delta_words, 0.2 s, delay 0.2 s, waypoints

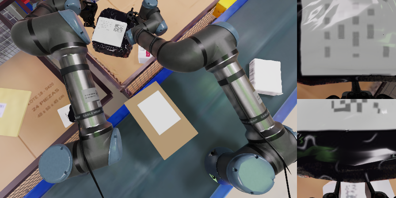R -105 916 717, -32 94 7, 21 1 98, 40. L -401 890 780, 13 99 -3, -20 0 -98, 0. Camera 1147, -2 96 28, 100 2 0

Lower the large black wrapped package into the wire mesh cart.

R left 17 down 16 away 7 tipleft 1 close 1 L left 2 down 26 away 7 tipnear 1 tipright 1 close 1
